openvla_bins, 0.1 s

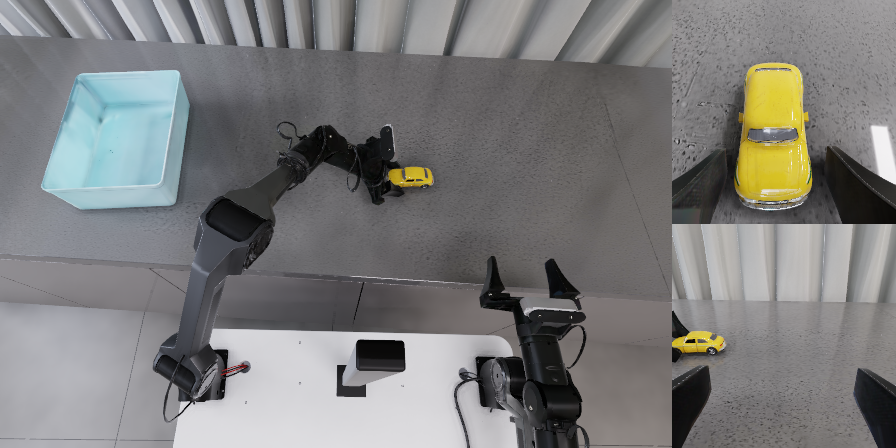R 335 75 672, 4 -87 48, 100 4 0, 99. L 133 -105 853, 77 23 60, 5 91 -42, 66. Camera 751, 0 -42 -91

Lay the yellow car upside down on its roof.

128 128 128 128 128 128 255 128 128 128 127 128 129 166
